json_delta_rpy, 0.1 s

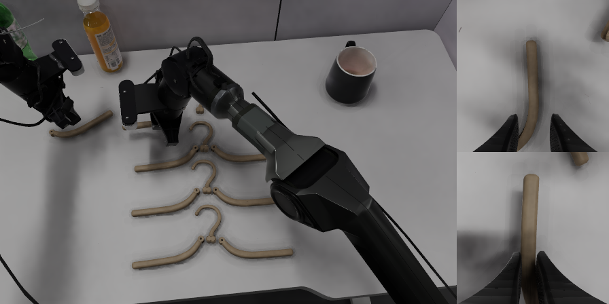R 459 93 43, 18 36 -91, 96 11 24, 11. L 473 258 70, 12 -21 -97, -85 -52 0, 25. Camera 6 -18 714, 49 -4 -87, -7 -100 0

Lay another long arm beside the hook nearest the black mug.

{"right": {"position": {"x": 0.7, "y": -2.9, "z": -5.1}, "grip": 0.00}, "left": {"position": {"x": 0.5, "y": 0.2, "z": 0.1}, "grip": 0.26}}
